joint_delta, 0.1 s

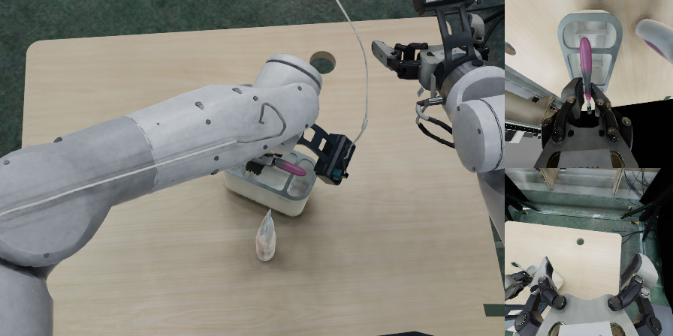R joints -60 -56 75 -113 -58 18 76, 563 -238 297, 82 13 -55, 14 -99 -2, 126. L joints -4 -93 26 -63 20 -48 -52, 466 -20 135, 11 6 -99, -88 46 -7, 11. Camera 118 20 1057, 33 -2 -94, -7 -100 0

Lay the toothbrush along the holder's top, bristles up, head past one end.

L506501503497507507504489
